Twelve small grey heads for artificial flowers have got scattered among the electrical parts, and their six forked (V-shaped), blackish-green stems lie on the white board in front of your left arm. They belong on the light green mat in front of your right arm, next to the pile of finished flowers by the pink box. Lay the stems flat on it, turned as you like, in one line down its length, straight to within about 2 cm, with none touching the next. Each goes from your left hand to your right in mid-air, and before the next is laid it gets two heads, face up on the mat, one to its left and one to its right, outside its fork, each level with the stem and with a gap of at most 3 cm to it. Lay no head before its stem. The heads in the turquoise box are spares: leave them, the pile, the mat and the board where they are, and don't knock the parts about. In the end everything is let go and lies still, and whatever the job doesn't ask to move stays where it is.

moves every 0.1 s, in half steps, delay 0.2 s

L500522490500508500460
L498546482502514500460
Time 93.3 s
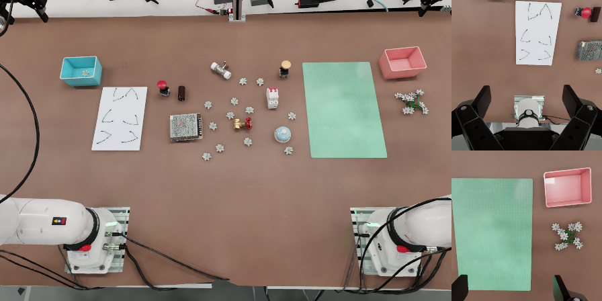C572 R649655403499600494600501499088e642591288 L371637385502599489600498502088e378588276

L499590464504530498460
L497624444506540498460
L496650422506550498464
L496664406508554500474
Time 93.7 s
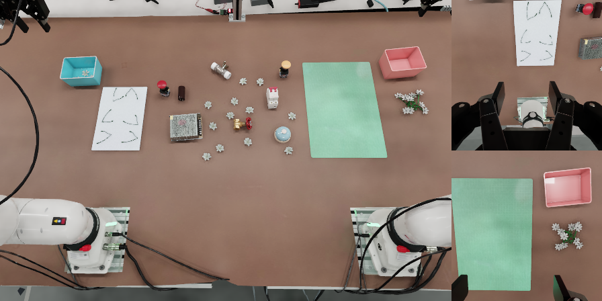C572 R649655403499600494600501499088e642591288 L371645385502599489600497495053e378588273

L494668400510558500484
L494668400512558500500
L496666402512558500500
L496664404512560500500
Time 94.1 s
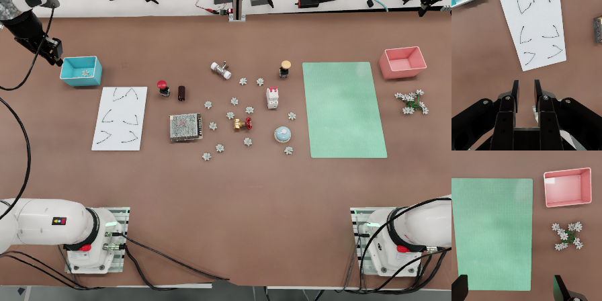C572 R649655403499600494600501499088e642591288 L371670376501599490595496469022e378587263

L498664408510560500500
L500662412510560498500
L500662418510558498500
L500660422510558498500
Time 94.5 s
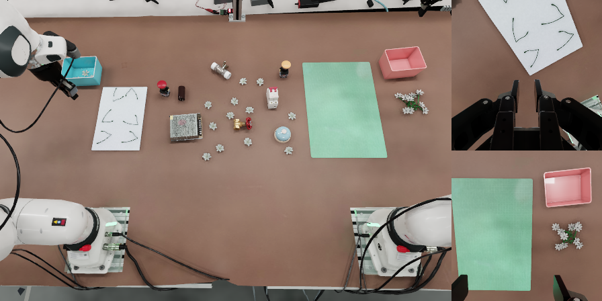C572 R649655403499600494600501499088e642591288 L370696363500600493582496443022e377587255

L500662428510554498500
L501664436508550498500
L501654452506540500500
L501642468502532502500
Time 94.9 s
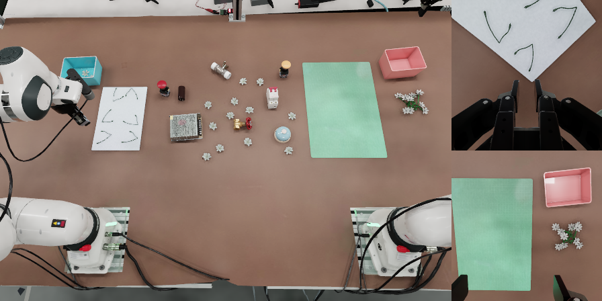C572 R649655403499600494600501499088e642591288 L370722352501600498564498423022e375587256

L500612484500522502500
L500588496500514502500
L502560504500508500500
L502542506
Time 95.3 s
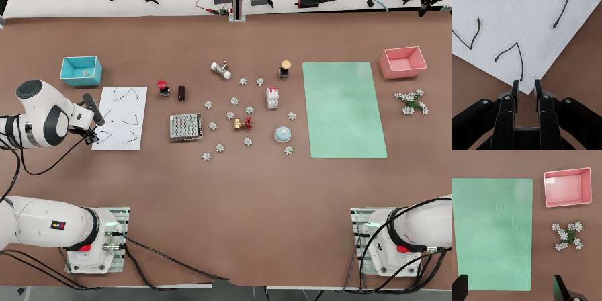C572 R649655403499600494600501499088e642591288 L370741345500600500552499414022e376588269

L502522510
L500508512
L500500512
L502498512
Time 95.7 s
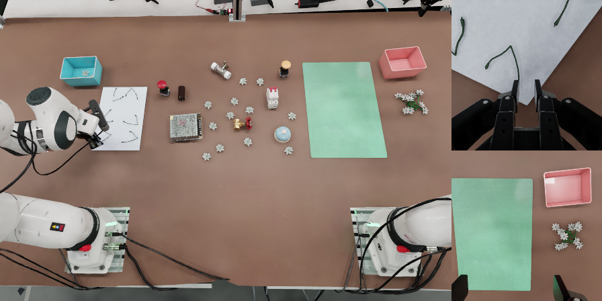C572 R649655403499600494600501499088e642591288 L370749344500600499550499413022e377589279

L502498510
L502498510
L502498508
L502500506
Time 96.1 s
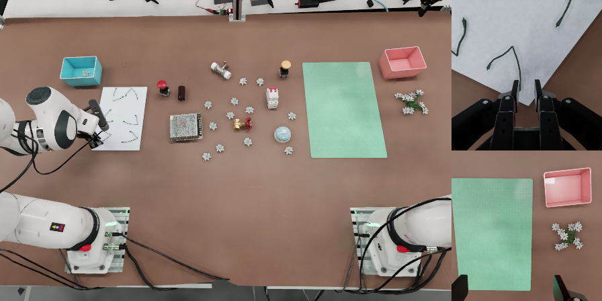C572 R649655403499600494600501499088e642591288 L370748345500600499550499413022e377589280

hold
hold
hold
hold
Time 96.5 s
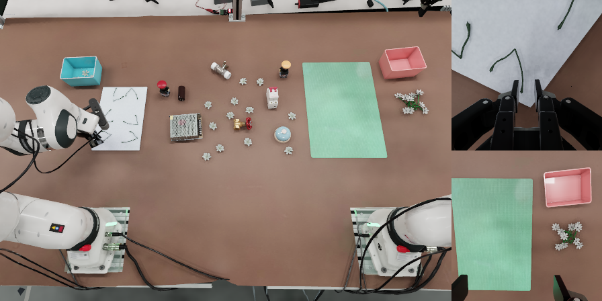C572 R649655403499600494600501499088e642591288 L370748346501600500549500413022e377589280

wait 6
L498510502
L496518506
L496524506
L496522506
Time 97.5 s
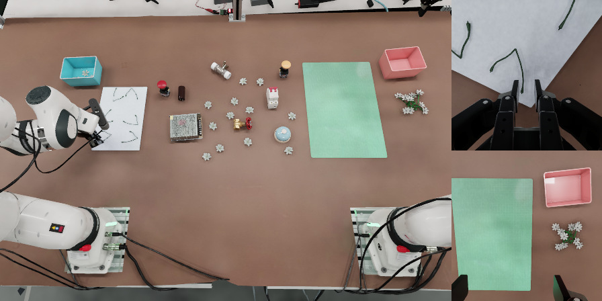C572 R649655403499600494600501499088e642591288 L370749346501600500550500413022e378589281

L500522504
L502522504
L504518504
L504518502
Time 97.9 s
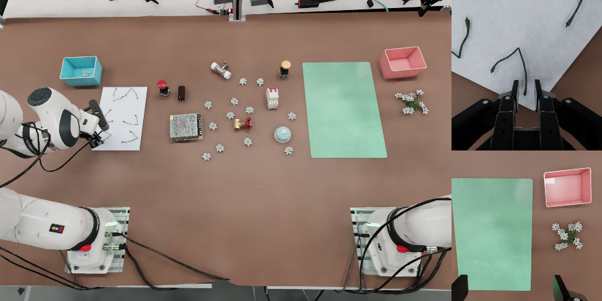C572 R649655403499600494600501499088e642591288 L369752347501600500550500413022e379591285

L504518502
L504512502
L504510500
L502510498
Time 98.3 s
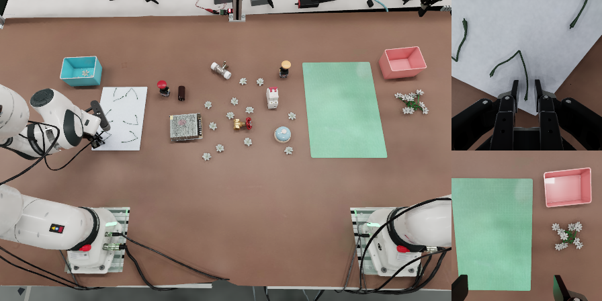C572 R649655403499600494600501499088e642591288 L369754347501600500550500413023e380592288

L502510498
L502510498
L502510496
L500510496
L500510496
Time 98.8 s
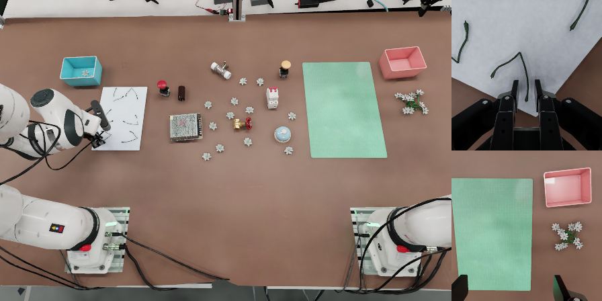C572 R649655403499600494600501499088e642591288 L369754348501600501549500413023e380592288

L500510496
L500510496
L500510496
L500510496
L500510496
R500500500500500500460 L500506496498500502478
R500500500500500500460 L500502496498500502478
R500500500500500500460 L500502496498500502478
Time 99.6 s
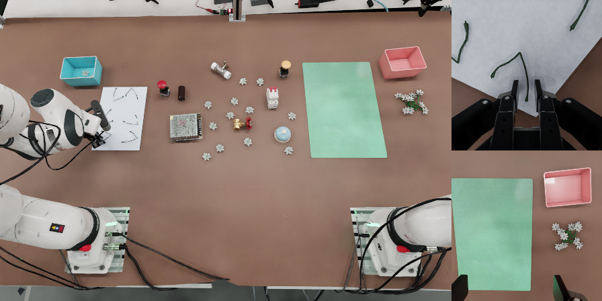C572 R649655403499600494600501499088e642591288 L369754348501600501549500413023e380592288

R500500500500500500473 L500500500500500500493
R500500500500500500489
hold
hold
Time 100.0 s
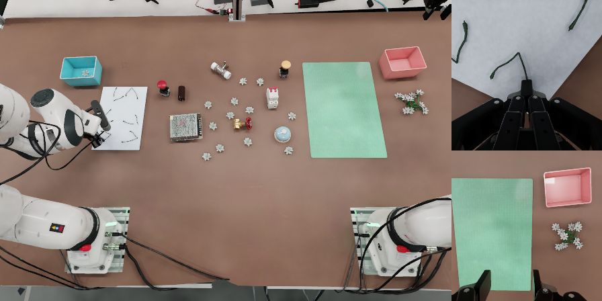C572 R649655403499600494600501499046e642591288 L369754347501600501549500413003e380592288

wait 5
L508476500498496498498
L516454500494494498498
R478508492496500506500 L556420503482478492498
R456514483492500514500 L594388504472462485498
R413528466483500526500 L630372509464448481498
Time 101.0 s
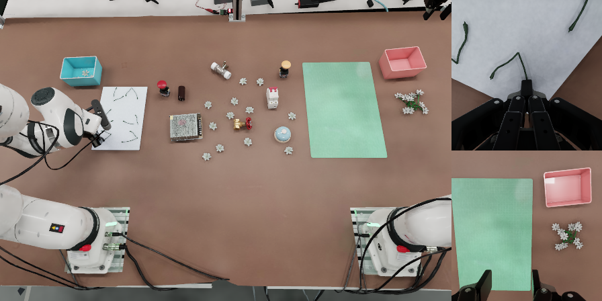C572 R649655403499600494600501499046e642591288 L370753348501600498551498414003e380591287

R377540451477500538500 L650370507458440479498
R351548439473500543500 L660384505454434477498
R339554433469502547500 L660402505450434477498
R335554429469502549500 L654414505448434479498
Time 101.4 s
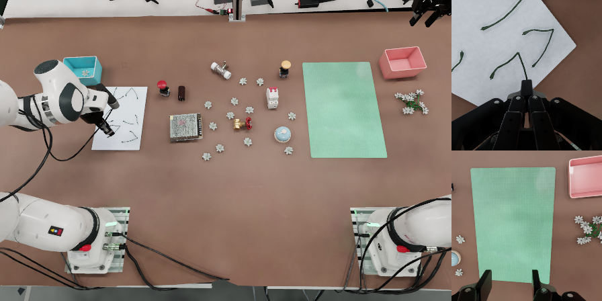C572 R637659399486598487599514498046e642592289 L389738350514597481569477432003e380589279

R333554428467504549500 L650422509444434479498
R333552428471504549500 L648426511442434479498
R334550426475504551500 L650428513442434479498
R336550427483506556500 L652426515442438477498
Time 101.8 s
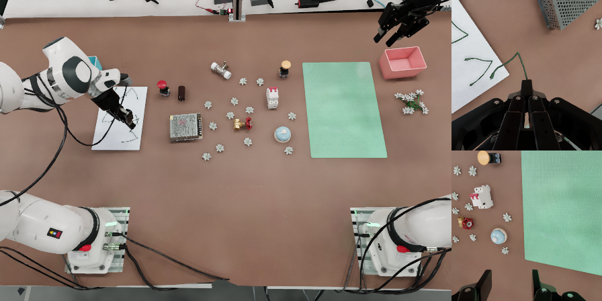C572 R612668390462588473592538495046e640592290 L414725351537587466581452467003e382590281

R337550431491508558500 L654422515443440473498
R339550429503512560500 L656416513443442469498
R340548425509516562500 L658414513443444467498
R342544419519520564500 L658412511443446463498
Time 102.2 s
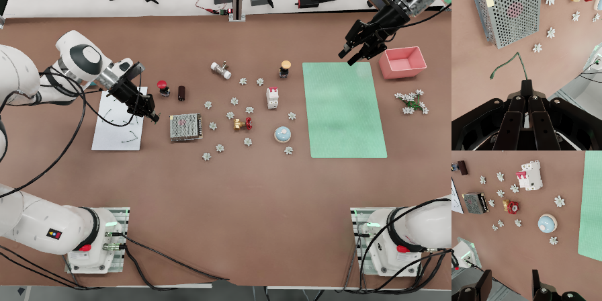C572 R587676381438570466577562487046e639592290 L439715353562568461576436509003e386592287

R346542415523524564500 L658410509445448461498
R350540413527526565500 L658410509445450459498
R354540415529528565500 L658410507447452459498
R354540421529528561500 L656410503447452459498
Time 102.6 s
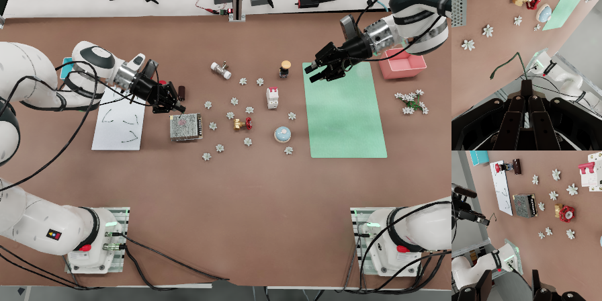C572 R561684373414545477549586486046e636592288 L465704357585542469552429548003e389594291

R352540427527526559500 L656412499447454459498
R355538445521522546500 L648420497453460463498
R355536461517516540500 L640432497459466469498
R380522481511510528500 L610450496470478479498
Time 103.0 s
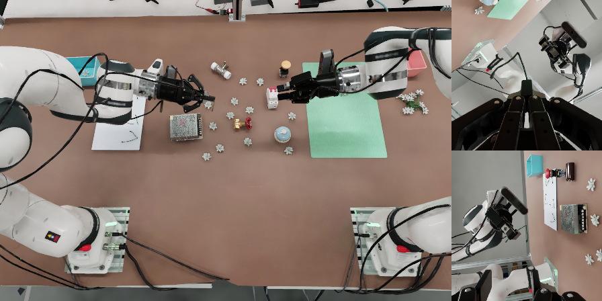C572 R537690361401516494516599494046e632592288 L492692360598513487519436575003e394595293

R406512496508506518500 L582462496480488488498
R444500511506504510500 L544470503488494494498
R470488517506502506500 L518474510492498498498
R488486516504502504500 L504478510
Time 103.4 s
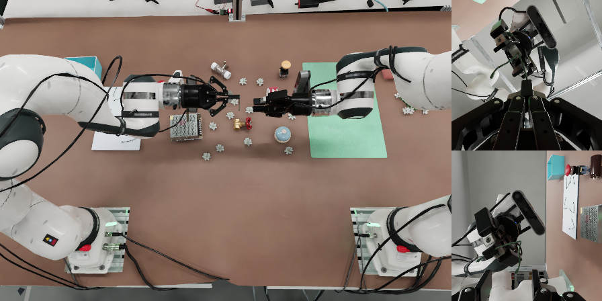C572 R520695355400503499503600498046e625596296 L510687358600501499501446584003e399596293

R494486512504504504500 L498478506
R496490508 L498478504
R496492506 L498478502
R496494504 L498480502
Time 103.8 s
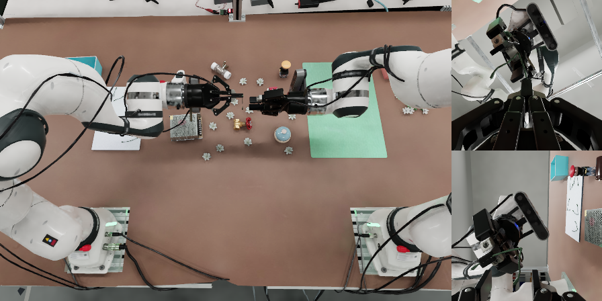C572 R518695357400502500502600499046e623597297 L512687359600501500500447585003e400597293

R496494500 L496482500
R498496498 L494488496
L494490492
L494494490
